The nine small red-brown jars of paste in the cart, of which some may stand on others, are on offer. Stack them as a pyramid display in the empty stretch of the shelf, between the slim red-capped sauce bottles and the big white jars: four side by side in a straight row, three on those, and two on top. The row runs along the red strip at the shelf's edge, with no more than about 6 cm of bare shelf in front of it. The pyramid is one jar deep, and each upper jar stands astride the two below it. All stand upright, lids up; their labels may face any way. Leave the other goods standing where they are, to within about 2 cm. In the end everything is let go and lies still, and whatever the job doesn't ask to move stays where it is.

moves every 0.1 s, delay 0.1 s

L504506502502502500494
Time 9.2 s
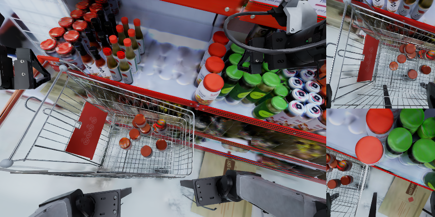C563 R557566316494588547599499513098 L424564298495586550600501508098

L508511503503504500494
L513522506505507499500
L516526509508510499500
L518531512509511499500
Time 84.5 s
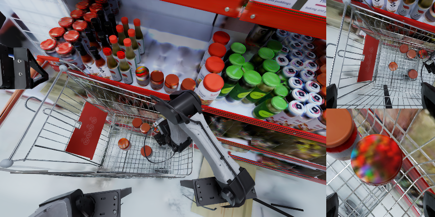C563 R503706315472583548577490563084 L424564298495587550600502507087

R485511511500497504500
R487514509499498503500
R488517510499498503500
R490518510499498502500
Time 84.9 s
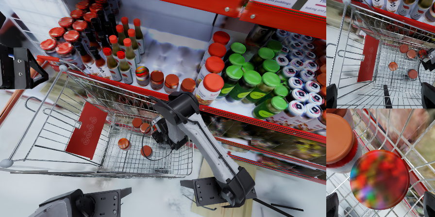C563 R499710319469582549576491564084 L424564298495587550600502507087

R492517508
R493516506
R493512505
R493510504
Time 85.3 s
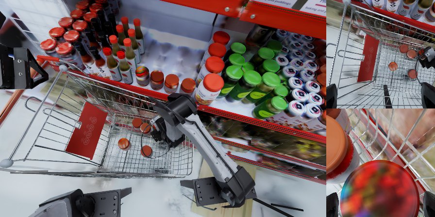C563 R497715322469582549576491564084 L424564298495587550600502507087

R495506502498499502460
R496503500498499502460
R497501499499499502474
R497501499499499502477
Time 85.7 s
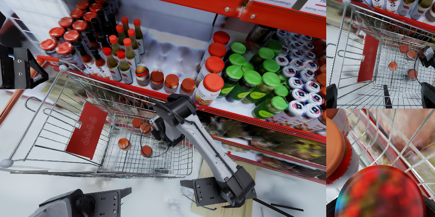C563 R496717323469582548576491564063 L424564298495587550600502507087

R497501499499499502477
R497501499499499502477
R490485503501499504490
R484470506503499506490
R482455506504499507490
R479440511506500509490
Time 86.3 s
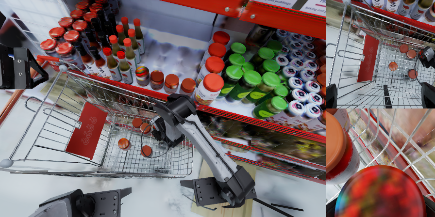C563 R498716321470583547576491565063 L424564298495587550600502507087

R474424514508499511490
R469433521510499512490
R471430516509498512490
R475427508508498511490
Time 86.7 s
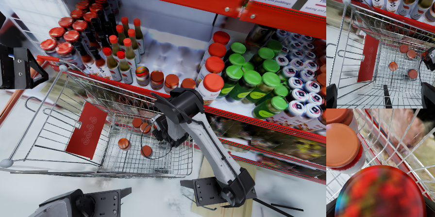C563 R498703319469583547576492565063 L424564298495587550600502507087

R480417498506498510490
R479432502506498510490
R474430509507499511490
R475426509507500510490
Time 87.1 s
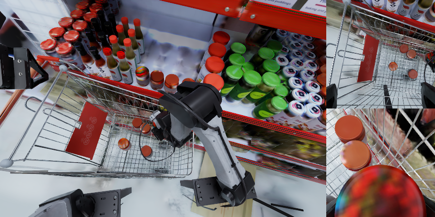C563 R496686316465581547574493566063 L424564298495587550600502507087

R477415504506500509490
R477431508506500509490
R477431510506501508490
R479432511505502507490
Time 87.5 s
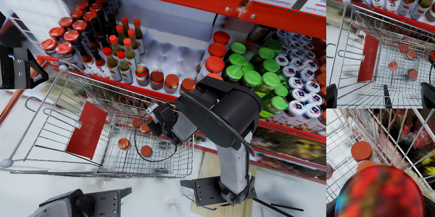C563 R492666316461578549574495567063 L424564298495587550600502507087

R476420513505502507490
R475430518508502509490
R474425521508503510490
R479423518507504508490
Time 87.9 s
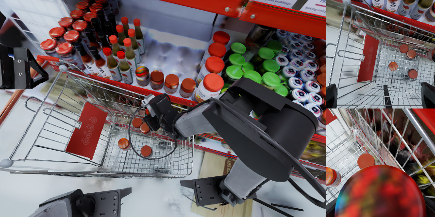C563 R488651318459577550574496567063 L424564298495587550600502507087

R480412517506504507490
R480421517507504508490
R479417519508504509490
R485418520506505508490
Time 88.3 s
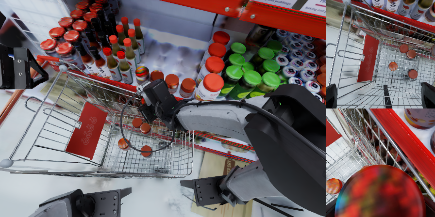C563 R485634321459575552576496565063 L424564298495587550600502507087

R488410524505506507490
R489420523507505509490
R491419533508506509490
R496425541506507508490
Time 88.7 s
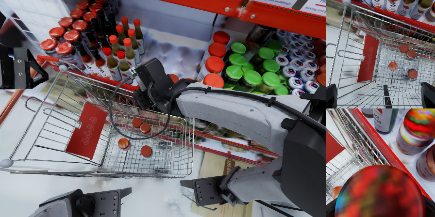C563 R481618326460575552577497563063 L424564298495587550600502507087

R497438536505506507490
R495445539506504508490
R496457534504502506490
R496463534503501506490
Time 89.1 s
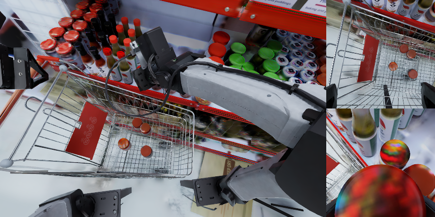C563 R482606337463574556582497558063 L424564298495587550600502507087

R496461538506501507490
R498459538508501507490
R496460536509500507490
R493462526509499507490
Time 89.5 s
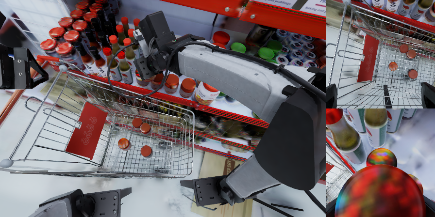C563 R484605345466577554583498555063 L424564298495587550600502507087

R492466522509499508490
R491468521509499508490
R491468524510499508490
R491467525510500508490
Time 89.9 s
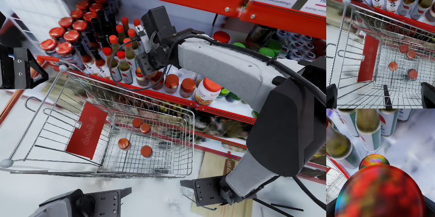C563 R485605351466577554584499554063 L424564298495587550600502507087

R491464523511500508490
R489464520511499508490
R489466518512499508490
R488468518512499509490
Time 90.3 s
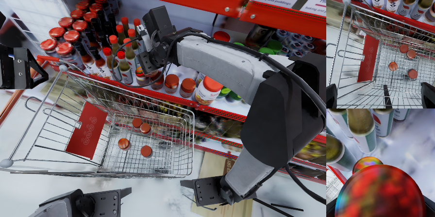C563 R486607353467578554585499553063 L424564298495587550600502507087

R488469519512499509490
R489468518512499509490
R489468516511499508490
R490467515511499508490
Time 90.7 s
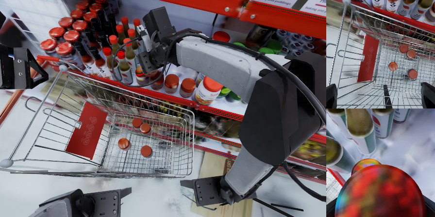C563 R486608354467577554585499553063 L424564298495587550600502507087

R489467514511499508490
R489466514511499508490
R489466514511499508490
R489466514511499508490
R489466514511499508490
R489466514511499508490
R490467514511499508490
R492470512509500507490
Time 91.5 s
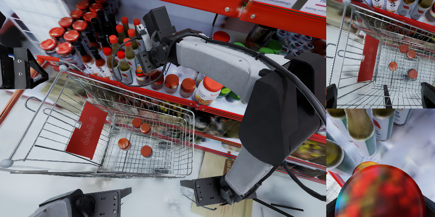C563 R485607355466576555584499554063 L424564298495587550600502507087

R494473509508500505490
R496477507506500504490
R497479506506500504490
R497480505505500504490
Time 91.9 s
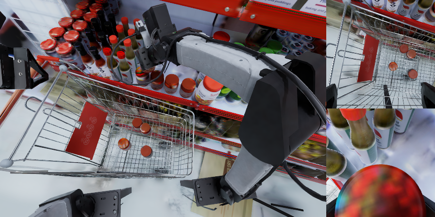C563 R484605357463573558584500554063 L424564298495587550600502507087

R497481505505500503490
R498481505505500503490
R498481505505500503490
R498481505505500503490
R498481505505500503490
R498481505505500503490
R498482504505500503490
R498484503504500503490
R499487501503500502490
R499488500502500502490
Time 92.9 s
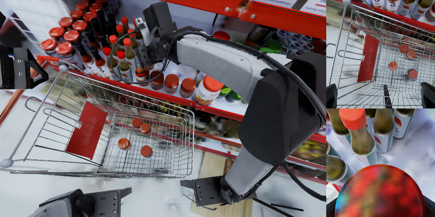C563 R483603358462571559584499554063 L424564298495587550600502507087

R499489500
R499489500
R500490500
R500490499
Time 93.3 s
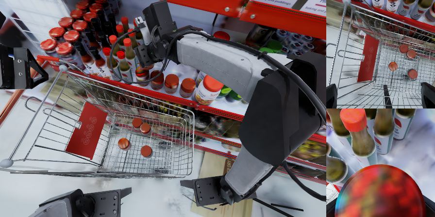C563 R483602358462571559584500554063 L424564298495587550600502507087

R500491499
R503505495499501498490
R506520490495502496490
R506520490495502496490
R506529486493502494490
R507536484491502493490
R507539487492503493490
R506541489493503494490
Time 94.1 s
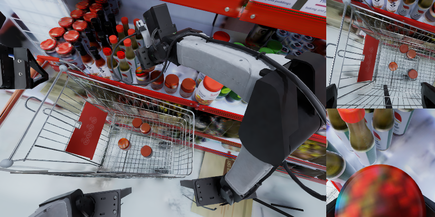C563 R484605357464573558584499554063 L424564298495587550600502507087

R504542491494503495490
R502542493494502496490
R500539495495502496490
R500535495496502497490
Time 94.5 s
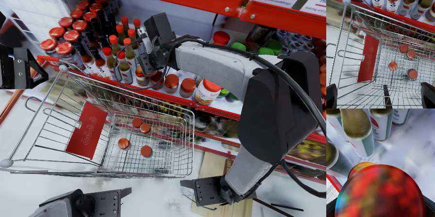C563 R485611356466575557585498553063 L424564298495587550600502507087

R500529495496502497490
R500525494496502497490
R502522492495501496529
R504521489493501496529
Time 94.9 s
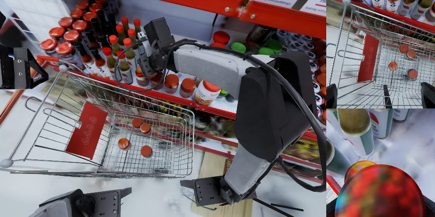C563 R485614357466575556585498553063 L424564298495587550600502507087

R504522489493501496524
R506525486492501495500
R508519479490501494500
R510514473488501493500
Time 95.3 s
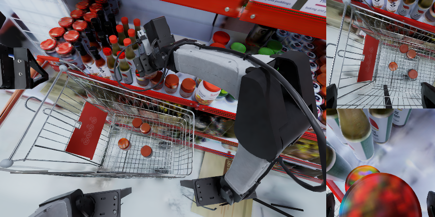C563 R484613358465574558585498553091 L424564298495587550600502507087

R516510462487501491500
R520506453487501491500
R520509447489501492500
R520520443490500493500
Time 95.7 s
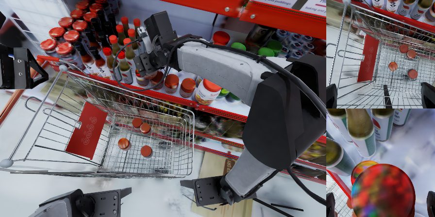C563 R486606353465574558584498554091 L424564298495587550600502507087

R516541442490498493500
R511554444490496493500
R507553453491496494500
R502552458493495495500
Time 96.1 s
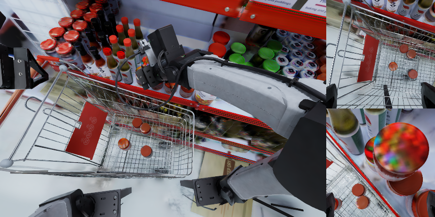C563 R488610339464575555582498557091 L424564298495587550600502507087

R499550460494493496500
R496553458495491496500
R498547463494492495500
R498548466494492495500
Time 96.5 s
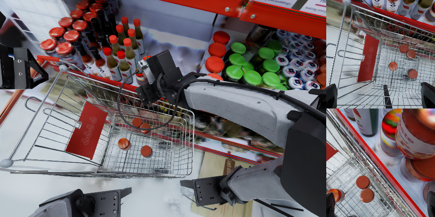C563 R487620330460575552578498562091 L424564298495587550600502507087

R498550467493492495500
R498560462491490494500
R501560464490491492500
R501564463490491492500
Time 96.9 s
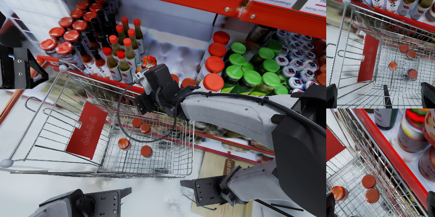C563 R483626325455574550573498568091 L424564298495587550600502507087

R501565462491490492500
R499569458491489492500
R502563461491490492500
R502561462491490492500
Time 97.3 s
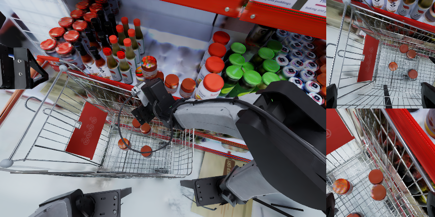C563 R479637319451575545567499574091 L424564298495587550600502507087

R502560463492490493500
R501566459492489493500
R505562460492490492500
R505561461492490492500
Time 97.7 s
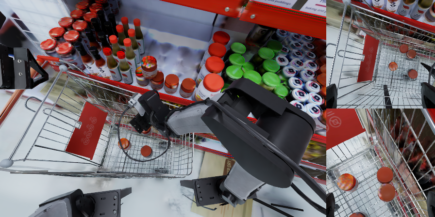C563 R475648313447574540560499580091 L424564298495587550600502507087

R503558464493489493500
R501564461493488493500
R506559462492489492500
R502557465493489493500
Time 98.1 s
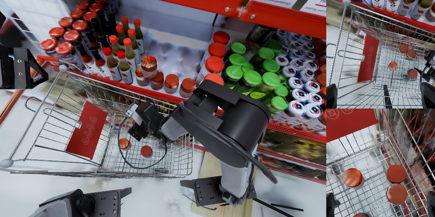C563 R471660308443574535551499586091 L424564298495587550600502507087

R497554470495489495500
R493558470495488495500
R496562466495488494500
R500563464494488493500
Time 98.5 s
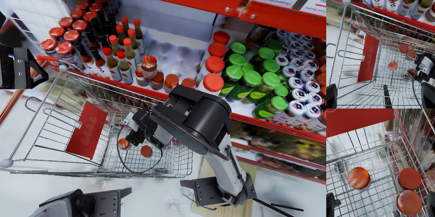C563 R464670305438573530543499590091 L424564298495587550600502507087

R503564464494488493500
R509554467493490492500
R510555468493491492500
R509558468493491492500
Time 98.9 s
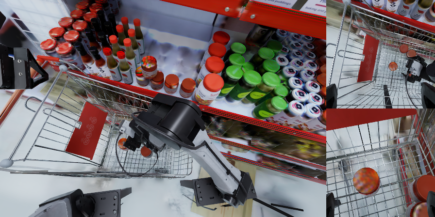C563 R459681301434571524534499594091 L424564298495587550600502507087

R507565467493490492500
R510570465493491490500
R512569467493492490500
R515558470493494490500
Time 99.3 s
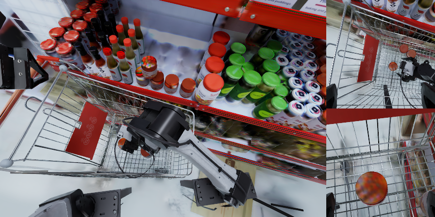C563 R453693299431569520526498596091 L424564298495587550600502507087

R517554473493495490500
R519552474493496489500
R520550475493496489500
R524549473492497488500
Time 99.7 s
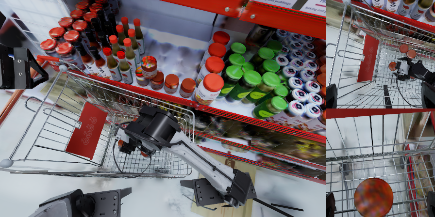C563 R448700299428567519523497597091 L424564298495587550600502507087

R526548473492498488500
R528544473492498488500
R527535479492499489500
R527526486493501490500
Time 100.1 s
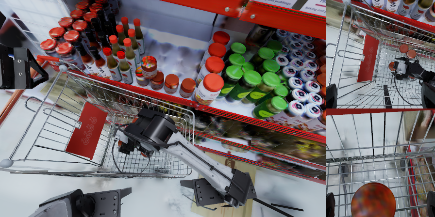C563 R446703299428567519522497597091 L424564298495587550600502507087

R527526485493501490500
R526526483493501489500
R526526482493500489500
R526526482493500489500
R526527482493500489500
R526527482493500489500
R526527482493500489500
R526527482493500489500
R526527482493500489500
R526526482493500489500
R523524485494500491500
R517518489495501493500
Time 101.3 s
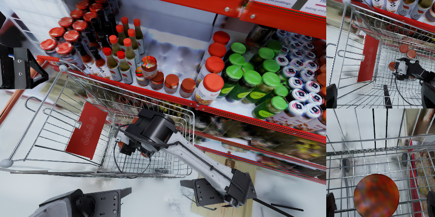C563 R449705297430570517522498597091 L424564298495587550600502507087

R513515492497501495500
R512514492497500495500
R512514492497500495500
R512514493497501495500
R512513492497501496500
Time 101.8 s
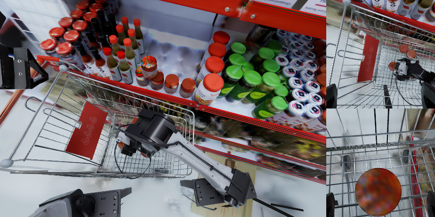C563 R449706297431571517522499598091 L424564298495587550600502507087

R512513493497501496500
R512513494497501496500
R511513494497501496500
R511513493497500496500
R511513493497500496500
R511513493497500496500
R511513492497500496500
R511513492497500496500
R510512493497500496500
R509510493498500497500
R508510493498500497500
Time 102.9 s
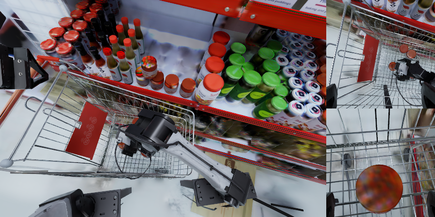C563 R450707296432572516522499598091 L424564298495587550600502507087

R508509494498500497500
R503511497499501498500
R497512499500502500500
R495519499
R494523499
R495527497
